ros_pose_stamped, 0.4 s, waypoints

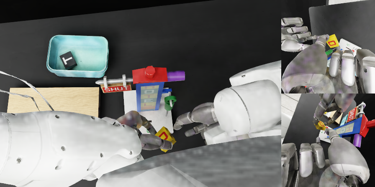R 309 -61 190, -3 80 -60, 29 58 76, 33, tips -47 -75 198, -46 -119 199, -24 -79 96, -4 -83 91, 16 -88 80. L 298 -8 170, -31 -60 -74, 64 44 -63, 45, tips -48 68 199, -48 124 199, -25 76 99, -5 79 94, 14 82 84. Camera 191 54 871, 31 -5 -95, -17 -99 0
right_pose: {position: {x: 0.3093, y: -0.0612, z: 0.1903}, orientation: {x: -0.125, y: -0.886, z: -0.439, w: 0.080}}
right_gripper: {position: 0.0334}
right_thumb: {thumb_x: -0.0466, thumb_y: -0.0755, thumb_z: 0.1975}
right_index: {index_x: -0.0456, index_y: -0.1186, index_z: 0.1989}
right_middle: {middle_x: -0.0239, middle_y: -0.0786, middle_z: 0.0960}
right_ring: {ring_x: -0.0043, ring_y: -0.0827, ring_z: 0.0907}
right_little: {little_x: 0.0163, little_y: -0.0882, little_z: 0.0796}
left_pose: {position: {x: 0.2975, y: -0.0081, z: 0.1697}, orientation: {x: -0.385, y: -0.849, z: 0.362, w: 0.020}}
left_gripper: {position: 0.0450}
left_thumb: {thumb_x: -0.0477, thumb_y: 0.0681, thumb_z: 0.1987}
left_index: {index_x: -0.0476, index_y: 0.1242, index_z: 0.1993}
left_middle: {middle_x: -0.0248, middle_y: 0.0762, middle_z: 0.0993}
left_ring: {ring_x: -0.0047, ring_y: 0.0786, ring_z: 0.0940}
left_little: {little_x: 0.0141, little_y: 0.0822, little_z: 0.0845}

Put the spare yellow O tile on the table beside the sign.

right_pose: {position: {x: 0.3073, y: -0.0230, z: 0.1648}, orientation: {x: -0.120, y: -0.888, z: -0.436, w: 0.077}}
right_gripper: {position: 0.0340}
left_pose: {position: {x: 0.2976, y: -0.0082, z: 0.1698}, orientation: {x: -0.385, y: -0.849, z: 0.362, w: 0.020}}
left_gripper: {position: 0.0393}
left_thumb: {thumb_x: -0.0478, thumb_y: 0.0679, thumb_z: 0.1988}
left_index: {index_x: -0.0478, index_y: 0.1247, index_z: 0.1993}
